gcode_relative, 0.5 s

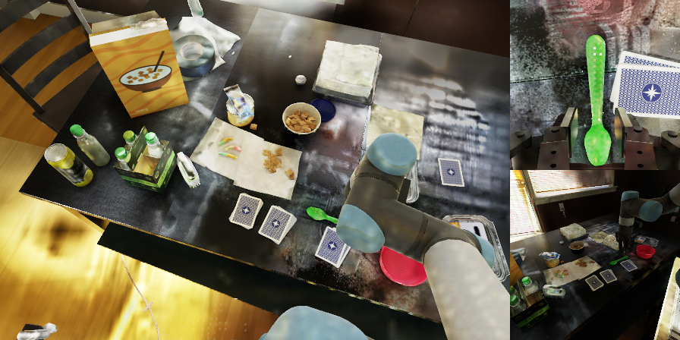R 407 -54 98, 1 0 -100, -92 39 -1, 30. Camera 134 173 855, 45 0 -89, 0 -100 0

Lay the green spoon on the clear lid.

G91 G1 X-0.1 Y0.7 Z-27.3 A0.0 B0.0 C0.2 S30.2
